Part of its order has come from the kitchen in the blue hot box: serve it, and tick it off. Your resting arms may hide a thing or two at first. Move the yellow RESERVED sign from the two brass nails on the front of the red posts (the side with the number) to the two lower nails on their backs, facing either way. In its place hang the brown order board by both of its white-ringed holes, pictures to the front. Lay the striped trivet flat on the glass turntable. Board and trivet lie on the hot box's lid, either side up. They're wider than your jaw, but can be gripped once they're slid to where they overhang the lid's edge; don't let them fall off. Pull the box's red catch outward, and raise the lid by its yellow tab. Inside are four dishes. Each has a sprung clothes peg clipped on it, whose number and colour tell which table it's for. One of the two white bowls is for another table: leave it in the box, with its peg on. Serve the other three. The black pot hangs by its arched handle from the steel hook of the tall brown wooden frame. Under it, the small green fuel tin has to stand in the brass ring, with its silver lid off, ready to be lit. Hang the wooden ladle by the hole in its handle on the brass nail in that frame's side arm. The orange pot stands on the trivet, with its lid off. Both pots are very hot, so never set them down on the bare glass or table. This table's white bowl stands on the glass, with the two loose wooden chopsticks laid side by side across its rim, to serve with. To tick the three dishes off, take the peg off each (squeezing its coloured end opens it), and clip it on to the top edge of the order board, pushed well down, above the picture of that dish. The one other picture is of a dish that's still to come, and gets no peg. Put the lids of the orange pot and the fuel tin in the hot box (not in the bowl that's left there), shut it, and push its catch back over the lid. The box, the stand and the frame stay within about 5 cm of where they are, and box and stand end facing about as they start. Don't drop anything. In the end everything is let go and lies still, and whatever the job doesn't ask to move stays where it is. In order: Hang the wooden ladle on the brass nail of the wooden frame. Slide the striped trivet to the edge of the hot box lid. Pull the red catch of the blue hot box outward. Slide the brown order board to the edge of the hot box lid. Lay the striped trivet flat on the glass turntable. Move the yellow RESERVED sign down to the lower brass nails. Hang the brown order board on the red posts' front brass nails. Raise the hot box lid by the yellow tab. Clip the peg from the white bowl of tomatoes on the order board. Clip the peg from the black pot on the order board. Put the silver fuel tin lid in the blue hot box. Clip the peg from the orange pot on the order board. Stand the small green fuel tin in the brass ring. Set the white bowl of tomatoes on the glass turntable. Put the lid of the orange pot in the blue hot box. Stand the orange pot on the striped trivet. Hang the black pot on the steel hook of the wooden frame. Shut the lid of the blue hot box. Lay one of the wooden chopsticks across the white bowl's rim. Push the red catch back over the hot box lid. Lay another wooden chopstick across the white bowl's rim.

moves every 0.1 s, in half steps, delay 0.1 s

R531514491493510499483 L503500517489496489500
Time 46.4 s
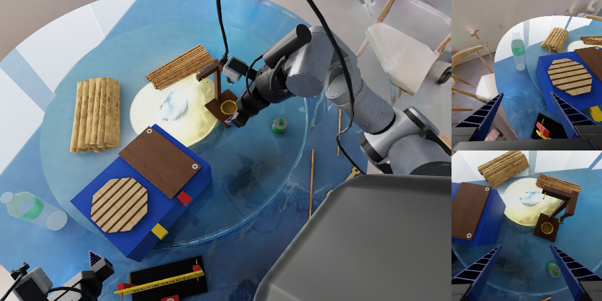C563 R506661363448581527546501589103e593632320 L416665262449559563577499564103e484658186

R561528482483520497483 L507502533479492479500
R589544473476530496467 L510492561470488470492e386456603
R602548472473536496475e578496462 L514498571460484463492e313402574
R613554466469542494467e588488457 L510494589458486466488
R620556467470546493478 L504504592453484465492e352322601
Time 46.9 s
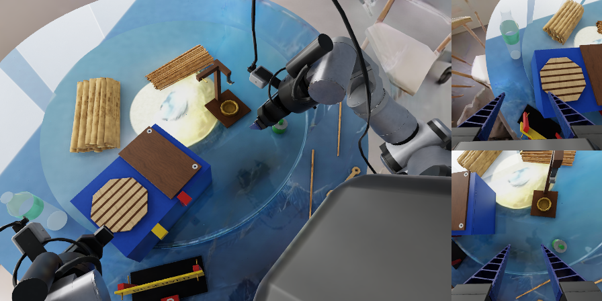C563 R528672356457588521570517570054e604633313 L421666278466586539569495572093e461644205

R623558464465552493479 L492506605467486482487e446370627
R624558463460558492489e564488448 L492508622486490494490e506412624
R624556466459564490493e562476455 L500516610499496501488
R624556466459566490500 L495514593504498507492
R623558464456568490500 L496510566504500507493
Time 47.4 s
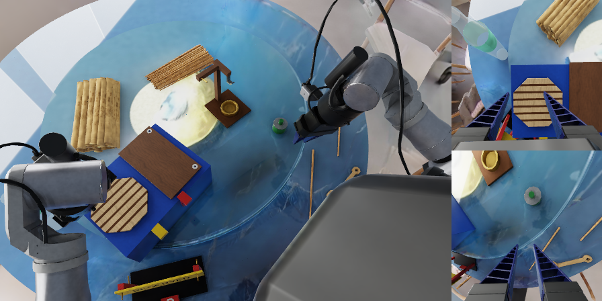C563 R559686347472596508595527515033e620630301 L420669305469592526563499578073e450621226

R624558463456570490500e540476463 L499506544
R624556463456572490500e541468470 L497504520
R629556464455570489500 L499500507
R614552467459564490500 Le489488494
R602548469463560492500 Le487486493
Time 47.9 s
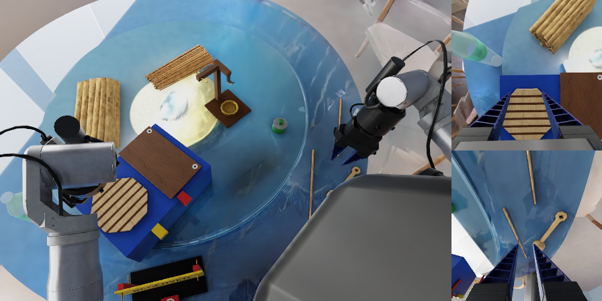C563 R590701338478596484585511448033e627627293 L421670311469591527563499577070e453617232

R574534477475544494500e514476503 L494498497
R551522483482530496500e514472508
R530512490490514496500
R510506496
hold
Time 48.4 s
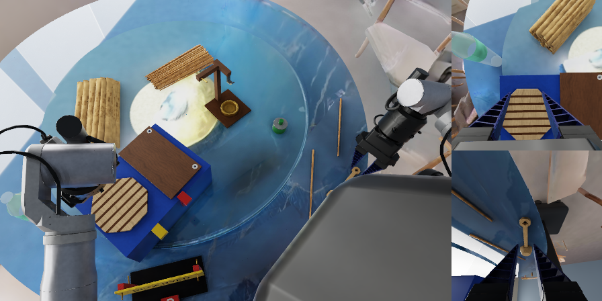C563 R601706334476594476570500429033e628624294 L420670311468591527563500577070e452616232

hold
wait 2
R501522501 L492516508
R501544501 L482530516
R500550500500498500500 L484532513
R501544501 L490526507
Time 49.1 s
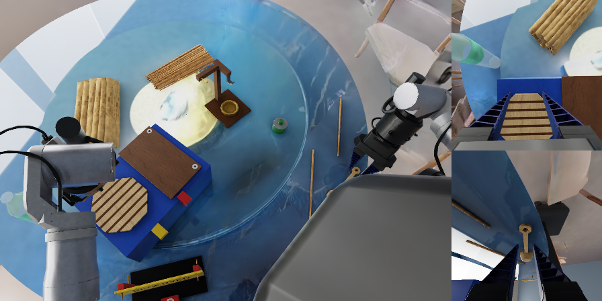C563 R601713335476594476571500429033e627626295 L417674313468591527563499577070e453615233

R500524500500500500468 L497520503
R500508497499500501468 L497518500
R500502500500500500482 L506512494
R500502500500500500491 L514508486
R500500500500500500491e504490504 L523502483500500503500
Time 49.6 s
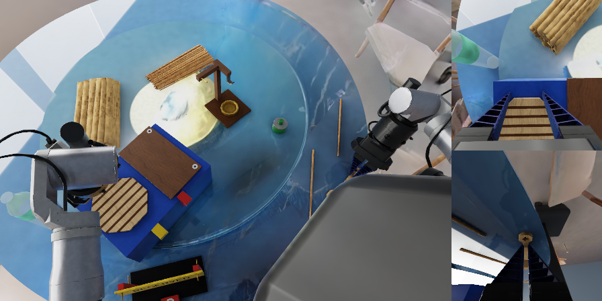C563 R601716335476594476571500429010e625627296 L418678313468591527563500578070e454617233

R500500497500500500491e504490504 L527502482
R503474497 L535502479503502503500e482520468
R500446497 L538502476e480520463
R483440511508492500491 L542504472501502504500
R465448516516486499491 L545502474
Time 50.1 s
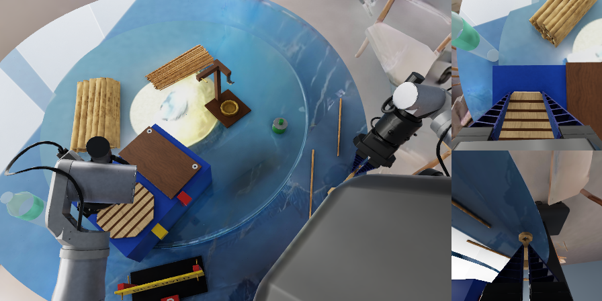C563 R600709335476594477571501430010e628624295 L426678307466590528563500578070e451622226

R431452530527478499491 L544502473501502501500
R408456541538470499491 L542502474503502503500
R390454545544464499491 L541502473
R386452547545462500491 L544504473500502503500
R381450545544460501491 L538504476500502503500e490502482
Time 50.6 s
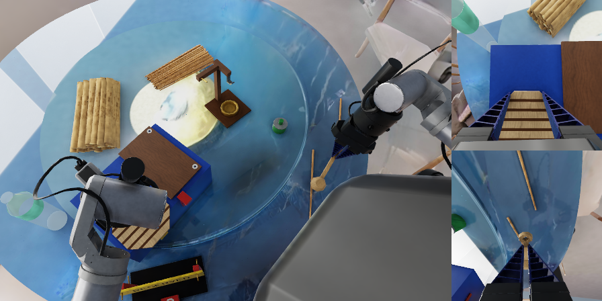C563 R580697345481598501585517451010e629622295 L436678301463588530563500578070e450628220

R383452544542462500491 L534502480503502503500e487496484
R380452544544462499491 L518502487
R380452544545462500491 L507504496
R380450544544462501491
R381452543542464500491 Le487480501
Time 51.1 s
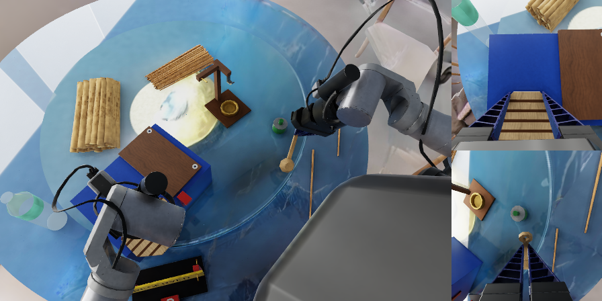C563 R550685358476591533596528492010e622623305 L442678298462587531564500577070e449628217

R381452543544464499491 Le484476501
R380452541544464499491
R380452541542462500491
R383452541542462500491
R387454543542466497491 Le492482503
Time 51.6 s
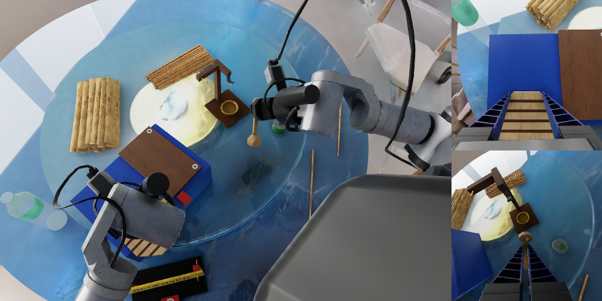C563 R517670372460570559590520538010e607625318 L442678298462587531564500577070e446625217

R386456541541466499491 Le489478503
R400462536535470499491
R419470530530476499491
R442482521520482500491
R460494517514488500491 Le492484503
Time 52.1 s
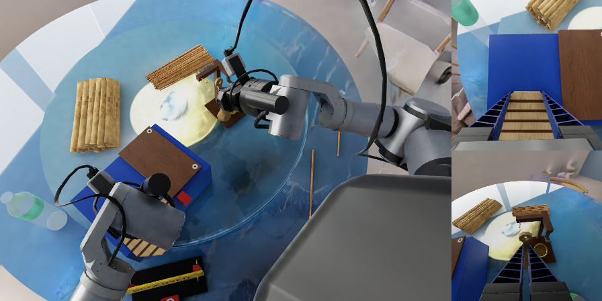C563 R493661381445551565578503563010e595628323 L442678298462587531564500577070e445622217

R475510514508494500491 Le490480504
R480526509506496500491
R489536509
R492540508
R497524506
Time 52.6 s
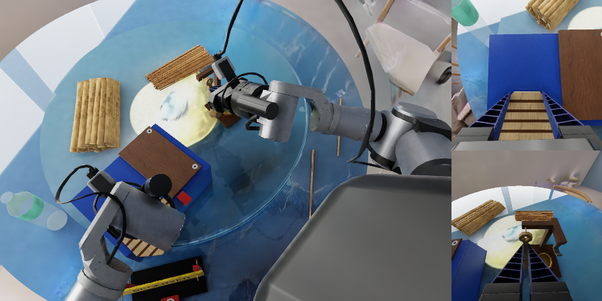C563 R489666384442548566575500566010e592630322 L442678298462587531564500577070e444620217

R500508500 Le497490503
Le497490503
hold
hold
hold
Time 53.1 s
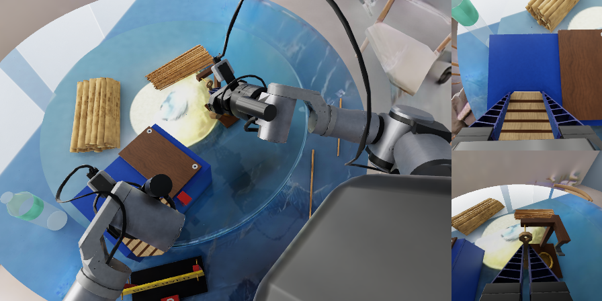C563 R488668384443548566575500566010e591631322 L442678298462587531564500577070e443619217

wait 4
R494500506499500499491 L499484501
R489500511499502496491 L494466506
R484504516 L496462510
R483508517503500500491 L500472508
R486510517506500506491 L524486507500500500493e500478517
R487512516507500507491 L541490510501500501493e504478524
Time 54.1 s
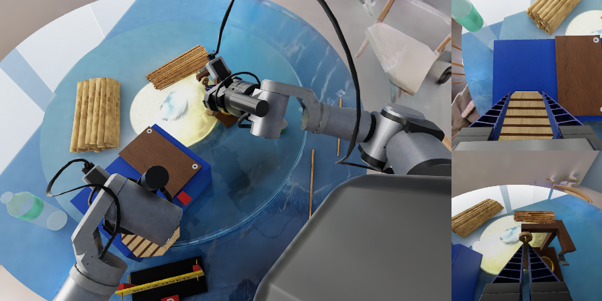C563 R485668388443546568576499565010e587632322 L443672298463588530563500578067e444616221

R496512507 L581492515501502501483
R501508501 L615492518501502501486
L624492520503504503482
L610494517503502503488
L581494513501502501489e534472548
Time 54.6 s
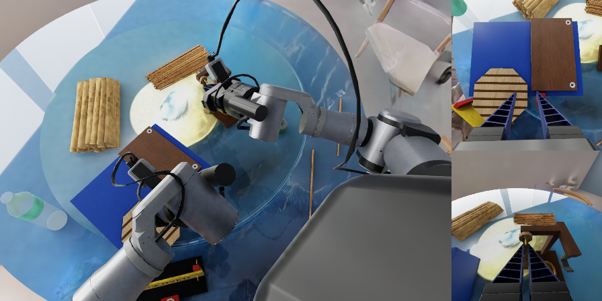C563 R484669389442544568576499565010e586634321 L469671302462587531563500578041e451615231

L552494510501502501494e520460537
L518494507
L507498504
hold
L500498503
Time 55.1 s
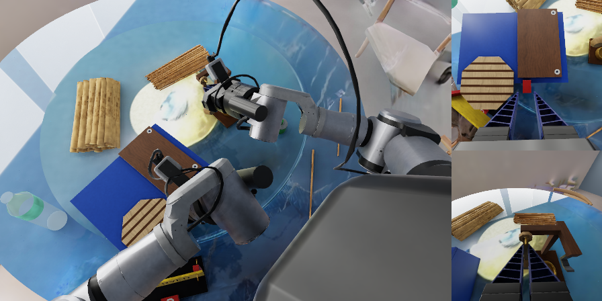C563 R484670389442544568576499565010e586634321 L476671303461586532563500577035e455611237

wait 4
R500500500500500500517 L494518506
R500500500500500500517 L492536508
R500500500500500500513 L489546503497498500500e500494503
L490542504e499488504
L487520504499498501481
L494506500499498501481
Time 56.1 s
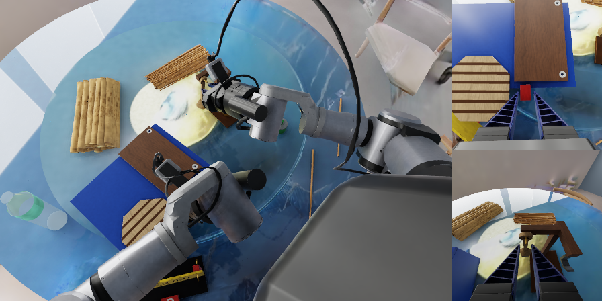C563 R484670389442544568576499565026e586634321 L474679305461587531563500578027e455611237

L500500500500500500490
L501500499500500500495
L501500499500500500495
L501500499500500500495
R511482486 L501500499500500500505
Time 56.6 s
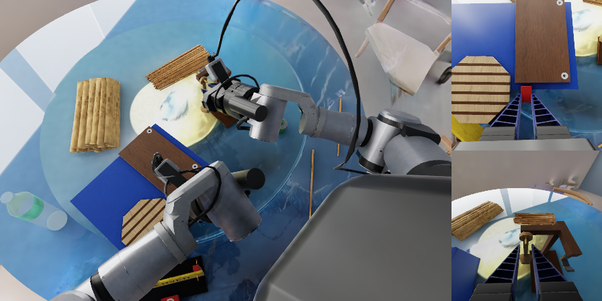C563 R484670389442544568576499565026e587633321 L473679305461586531563500578022e456611237

R524464470
R524458470
R517466472 Le496476504
R501478470494500497517 L513506490506500506500e500478508
R489486469490500496517 L523512480510502513500
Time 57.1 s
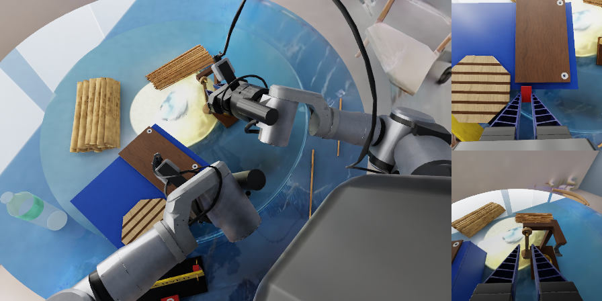C563 R488663381443547567576500565033e589632321 L474679304459585533562499579022e456610238

R465490465487500496531 L530522476510502516500
R450502456483500494523 L530530476509502514500
R422506445484494490518 L528538477507504513500e524508516
R402510439486490486507 L523538480509502511500e527504518
R390510435487488484500 L511522491504502507514
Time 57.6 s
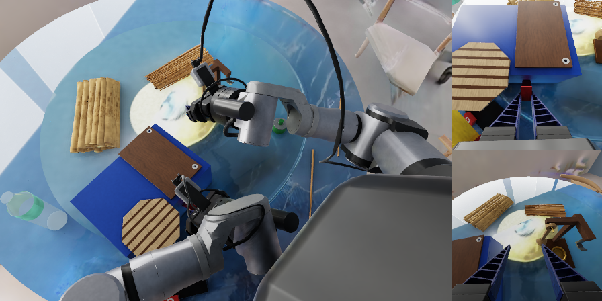C563 R476664370445559560575503566068e576632323 L479684300449576541562500578022e460611241

R391510439489486483500 L504510496499502501511
R391512439489486483500 L497502500500500500506
R392512441489488483500 Le503478508
R402512445489488486500 Le504472513
R414510453490490487500 L497496503
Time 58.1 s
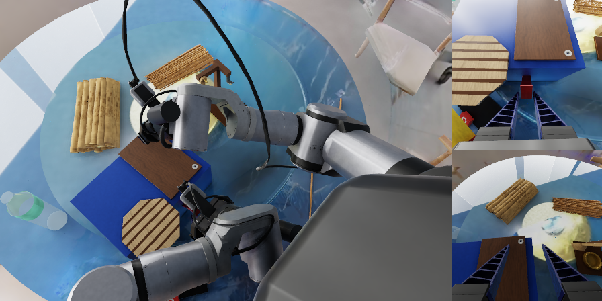C563 R447668353448573545566501575069e546627320 L480687299448575542562500578033e462610243

R441506469493494490500
R459502479496496493500
R483502494
R494498497 Le503488506
Le503488506
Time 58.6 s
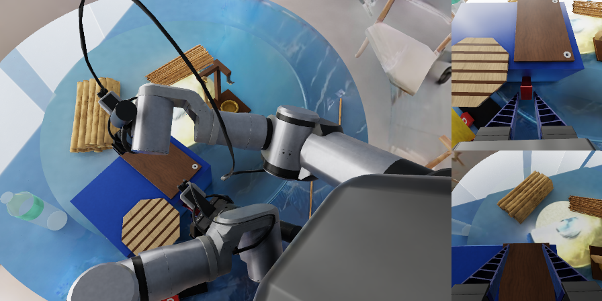C563 R436670347451578539563501577069e531621314 L480686299448574542563500578033e462608244

hold
hold
hold
hold
hold
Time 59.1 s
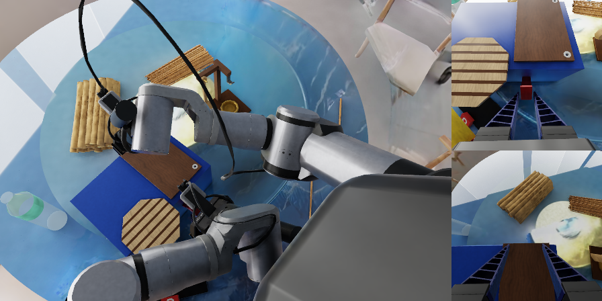C563 R436670347451578539563501578069e531621314 L480686299448574542563500578033e463606244

hold
hold
hold
hold
hold
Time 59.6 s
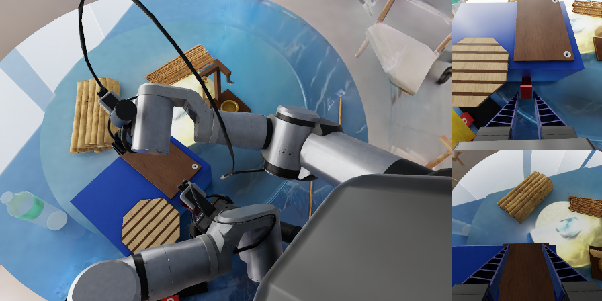C563 R436669347451578539563500578069e531621314 L480686299448574542563500578033e463606244

hold
hold
hold
hold
hold
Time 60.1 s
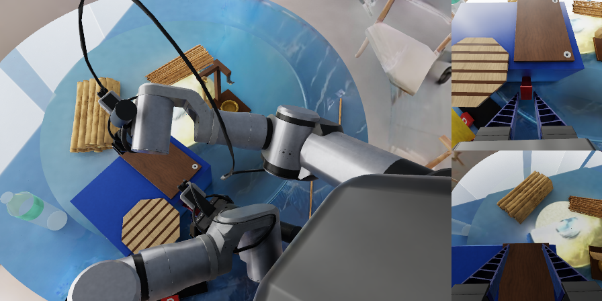C563 R436669347451578539563500578069e531621314 L480686299448574542563500578033e463606244

hold
hold
hold
hold
hold
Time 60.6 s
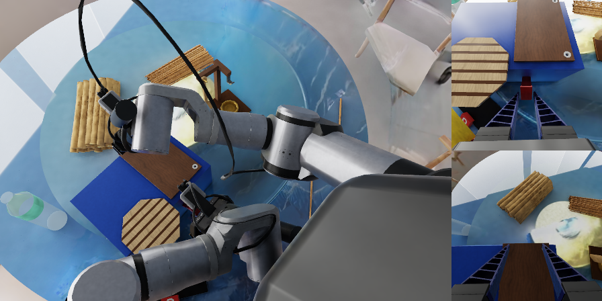C563 R436669347451578539563500578069e531621314 L480686299448574542563500578033e463606244

hold
hold
hold
hold
hold
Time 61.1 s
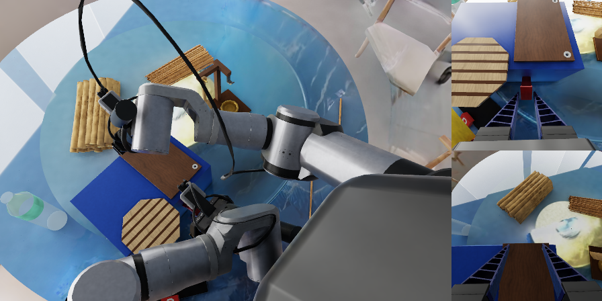C563 R436669347451578539563500578069e531621314 L480686299448574542563500578033e463606244

hold
hold
hold
hold
hold
